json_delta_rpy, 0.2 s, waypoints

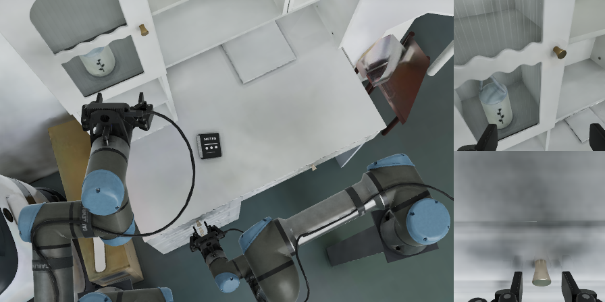R 231 144 -138, 78 14 -61, 18 -98 0, 42. L 436 227 849, 82 -21 -53, -26 -97 0, 88. Camera -47 116 2037, 24 -7 -97, -27 -96 0

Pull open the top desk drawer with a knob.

{"right": {"position": {"x": 2.1, "y": 0.6, "z": -1.7}, "rotation": {"roll": 0.1, "pitch": -0.1, "yaw": 0.0}, "grip": 0.48}, "left": {"position": {"x": 0.2, "y": 0.1, "z": 0.2}}}
